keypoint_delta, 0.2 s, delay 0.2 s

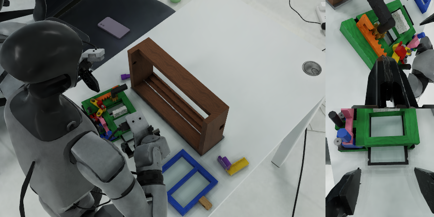R -76 1019 559, -35 76 55, 87 3 50, 73. L -201 996 722, 57 63 -52, -16 -54 -82, 0. Camera 1054, 0 84 55, 100 0 0

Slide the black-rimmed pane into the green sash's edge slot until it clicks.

R499492504504496510496491507 L500500500
